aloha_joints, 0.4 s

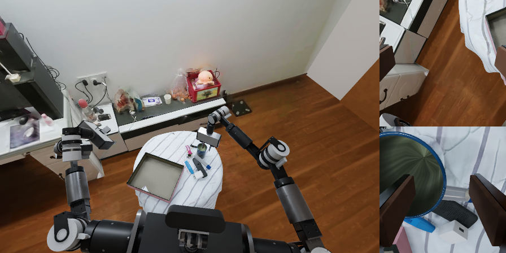R joints 4 106 8 -29 86 96 65, 581 -55 130, 0 1 -100, -34 -94 0, 40. L joints -10 60 -55 -116 -90 137 -41, 428 467 378, 51 1 -86, -50 -81 -30, 74. Camera -72 18 1165, 62 4 -78, 10 -99 3
[-0.169, 1.048, -0.956, -2.022, -1.579, 2.396, -0.722, 1.00, 0.061, 1.854, 0.139, -0.505, 1.497, 1.680, 1.136, 0.53]

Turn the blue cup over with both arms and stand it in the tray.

[-0.169, 1.048, -0.956, -2.022, -1.579, 2.396, -0.722, 1.00, 0.030, 1.849, 0.126, -0.520, 1.488, 1.653, 1.145, 0.52]
